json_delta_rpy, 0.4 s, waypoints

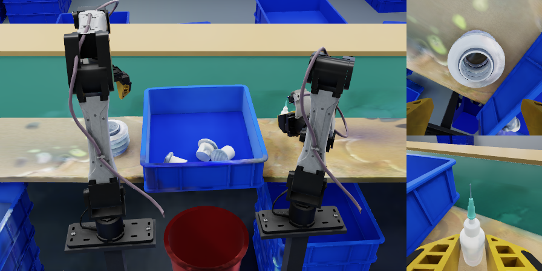R 370 -278 74, 91 33 -26, 34 -94 -1, 23. L 366 255 169, -1 0 -100, 44 -90 -1, 89. Camera -766 83 857, 80 -8 -59, -9 -100 0

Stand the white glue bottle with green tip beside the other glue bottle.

{"right": {"position": {"x": 0.0, "y": -0.2, "z": -20.8}, "rotation": {"roll": -0.5, "pitch": 0.5, "yaw": 0.0}, "grip": 0.21}, "left": {"position": {"x": -0.1, "y": -0.2, "z": 0.0}, "grip": 0.96}}
